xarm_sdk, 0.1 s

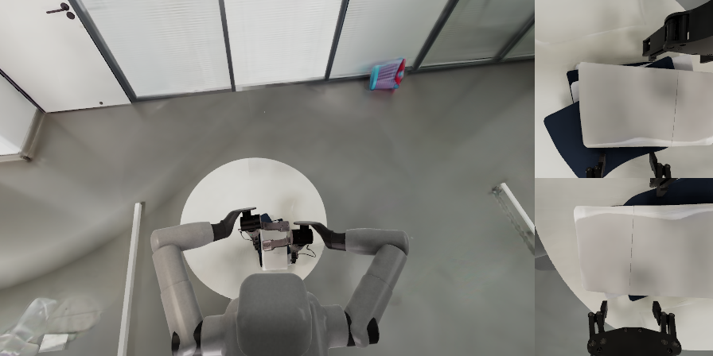R 301 -116 99, 0 7 -100, 100 -1 0, 71. L 370 46 97, 0 -7 -100, -100 -5 1, 71. Camera 42 16 1321, 47 -3 -88, -6 -100 0
right.set_servo_cartesian([300.5, -116.4, 98.6, -179.9, -4.0, 89.5])
right.set_gripper_position(850)
left.set_servo_cartesian([370.4, 46.2, 96.8, 179.6, -4.0, -87.0])
left.set_gripper_position(850)

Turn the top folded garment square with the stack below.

right.set_servo_cartesian([301.4, -115.8, 98.5, -180.0, -3.9, 89.5])
left.set_servo_cartesian([370.5, 46.2, 96.8, 179.6, -4.0, -87.0])
